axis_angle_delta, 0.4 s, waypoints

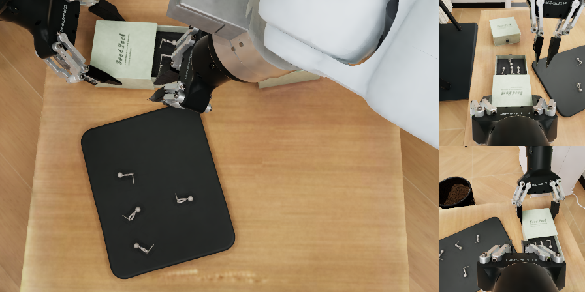R 550 114 531, 6 55 -83, 99 -12 -1, 18. L 614 172 491, -1 -57 -82, -100 2 0, 78. Camera 303 2 1160, 28 6 -96, 6 -100 -4

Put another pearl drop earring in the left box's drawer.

right position: -9.5 2.7 -2.2; rotation: -0.89 -0.08 0.45 4.0; gripper: 1.9
left position: 0.0 0.0 0.0; gripper: 7.1
